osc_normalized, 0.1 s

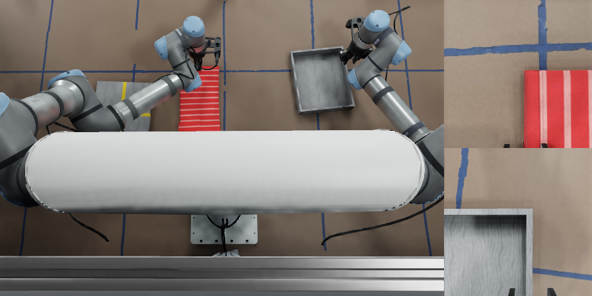R 595 -529 92, 0 0 -100, 10 -100 0, 36. L 623 103 26, 0 0 -100, -100 3 0, 35. Camera -155 -6 1602, 25 1 -97, -1 -100 -1

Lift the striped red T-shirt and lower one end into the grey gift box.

[0.000, 0.000, 0.000, 0.000, 0.000, 0.000, 0.19, 0.000, 0.002, 0.003, -0.002, -0.002, -0.005, 1.00]
